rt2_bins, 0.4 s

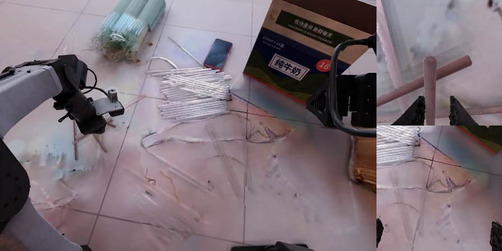R 274 -265 312, 50 1 -87, -1 -100 -2, 94. L 372 265 25, -3 0 -100, -85 -53 3, 23. Camera 119 -1 570, 43 -3 -90, -3 -100 2

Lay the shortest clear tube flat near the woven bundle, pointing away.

0 128 128 128 128 128 128 0 128 128 128 128 128 128 191
